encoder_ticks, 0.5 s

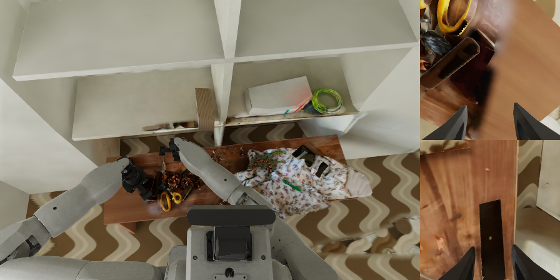R joints -36 5 53 62 64 -45 76, 599 182 19, 21 2 -98, 98 6 21, 37. L joints 43 79 -70 -118 -21 -7 72, 398 356 131, -3 -2 -100, -68 73 1, 45. Camera 37 50 1335, 44 -1 -90, 0 -100 1
1640,2103,2651,2749,2775,1538,2909,37,2541,2947,1256,705,1809,1970,2868,45

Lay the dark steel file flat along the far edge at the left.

1634,2077,2672,2829,2800,1515,2978,38,2541,2947,1256,705,1809,1970,2868,46
